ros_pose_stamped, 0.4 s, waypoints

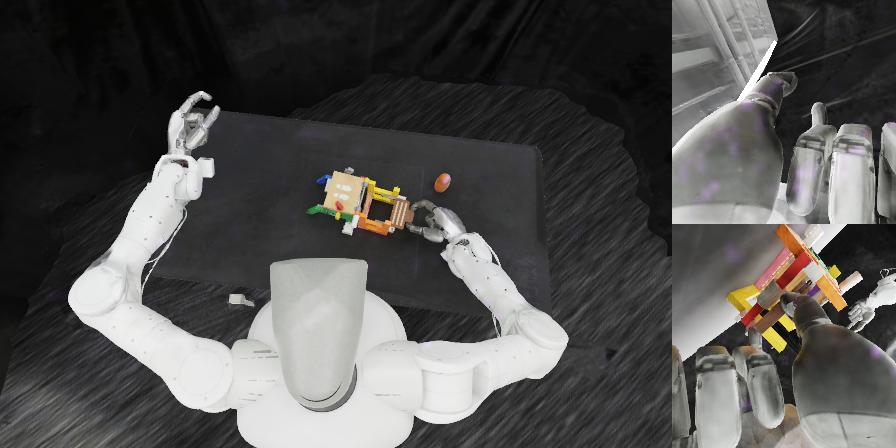R 443 -245 62, 23 80 -55, -96 27 -1, 37, tips -47 -73 200, -46 -121 201, -24 -78 98, -3 -82 92, 18 -87 80. L 630 297 384, 60 -79 15, 80 57 -19, 32, tips -46 73 197, -45 113 197, -25 75 101, -5 78 96, 15 80 86. Camera 42 -27 1288, 30 1 -96, 2 -100 -1
right_pose: {position: {x: 0.4434, y: -0.2453, z: 0.0619}, orientation: {x: -0.535, y: 0.699, z: 0.284, w: 0.381}}
right_gripper: {position: 0.0374}
right_thumb: {thumb_x: -0.0473, thumb_y: -0.0731, thumb_z: 0.1995}
right_index: {index_x: -0.0460, index_y: -0.1212, index_z: 0.2006}
right_middle: {middle_x: -0.0236, middle_y: -0.0780, middle_z: 0.0982}
right_ring: {ring_x: -0.0026, ring_y: -0.0816, ring_z: 0.0919}
right_little: {little_x: 0.0175, little_y: -0.0867, little_z: 0.0802}
left_pose: {position: {x: 0.6301, y: 0.2967, z: 0.3836}, orientation: {x: 0.232, y: 0.609, z: -0.400, w: 0.644}}
left_gripper: {position: 0.0321}
left_thumb: {thumb_x: -0.0457, thumb_y: 0.0726, thumb_z: 0.1974}
left_index: {index_x: -0.0450, index_y: 0.1126, index_z: 0.1974}
left_middle: {middle_x: -0.0254, middle_y: 0.0749, middle_z: 0.1006}
left_ring: {ring_x: -0.0052, ring_y: 0.0776, ring_z: 0.0960}
left_little: {little_x: 0.0152, little_y: 0.0804, little_z: 0.0858}

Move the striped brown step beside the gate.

right_pose: {position: {x: 0.4447, y: -0.2416, z: 0.0628}, orientation: {x: -0.535, y: 0.698, z: 0.285, w: 0.381}}
right_gripper: {position: 0.0000}
right_thumb: {thumb_x: -0.0473, thumb_y: -0.0730, thumb_z: 0.1996}
right_index: {index_x: -0.0460, index_y: -0.1211, index_z: 0.2006}
right_ring: {ring_x: -0.0027, ring_y: -0.0817, ring_z: 0.0918}
left_gripper: {position: 0.0338}
left_thumb: {thumb_x: -0.0453, thumb_y: 0.0735, thumb_z: 0.1971}
left_index: {index_x: -0.0448, index_y: 0.1119, index_z: 0.1972}
left_little: {little_x: 0.0152, little_y: 0.0805, little_z: 0.0857}
